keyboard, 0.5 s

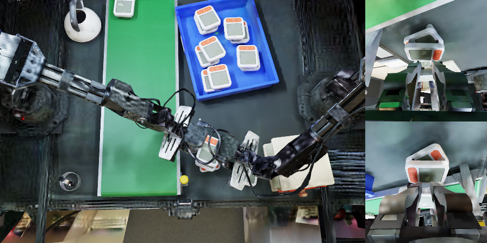R 117 887 118, -54 81 21, -38 -1 -93, 11. L 41 887 151, 60 76 -25, 38 1 92, 14. Camera 989, 0 97 24, 100 0 0

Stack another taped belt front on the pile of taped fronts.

R> f6 s2 x1 L> f6 s1
